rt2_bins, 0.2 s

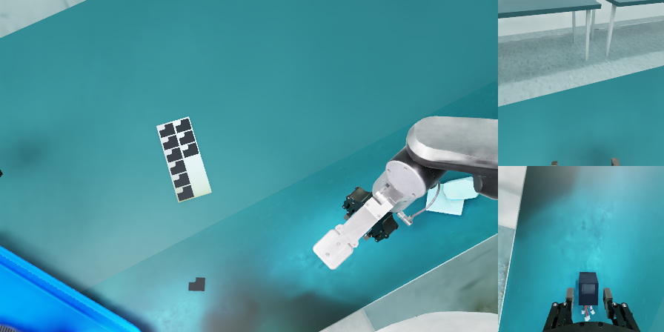R 249 -196 49, -6 18 -98, 96 29 0, 38. L 569 326 156, 79 -24 -57, -27 -96 2, 69. Camera 178 42 976, 25 -12 -96, -43 -90 0

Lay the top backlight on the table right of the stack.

0 128 128 128 128 128 128 199 128 128 128 128 128 128 0
